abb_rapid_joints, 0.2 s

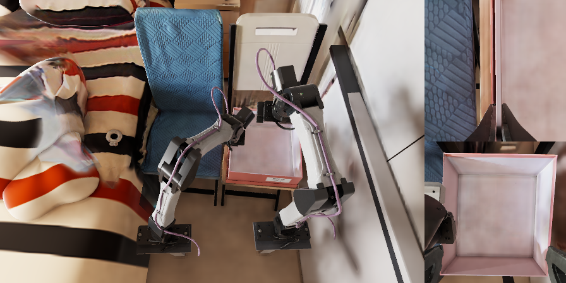R joints 10 88 109 -85 7 15, 323 -192 327, 44 -4 -90, -11 -99 0, 88. L joints -42 119 95 -49 -12 -33, 370 -55 100, 36 -3 -93, -13 -99 -2, 3. Camera -157 22 976, 51 1 -86, -3 -100 -2
T_ROB_R: MoveAbsJ [10.3,88.4,108.8,-85.2,6.9,14.8], vmax, fine, tool0;
T_ROB_R: g_MoveTo 88.3;
T_ROB_L: MoveAbsJ [-42.0,118.9,95.4,-49.5,-12.4,-32.8], vmax, fine, tool0;
T_ROB_L: g_MoveTo 3.2;

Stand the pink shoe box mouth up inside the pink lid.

T_ROB_R: g_MoveTo 88.8;
T_ROB_L: MoveAbsJ [-42.0,119.9,95.6,-49.3,-12.7,-33.1], vmax, fine, tool0;
T_ROB_L: g_MoveTo 0.0;
